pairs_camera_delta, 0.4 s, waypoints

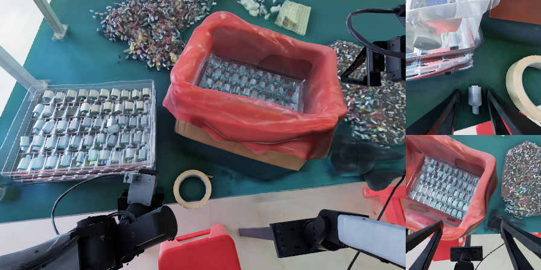R 326 -116 361, -10 -2 99, 99 -6 10, 98. L -143 153 514, 2 -28 96, 99 11 1, 51. Camera 550, 6 -45 -89

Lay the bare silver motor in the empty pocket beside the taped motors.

R: position x=+0 y=+0 z=+0 | L: grip=-39
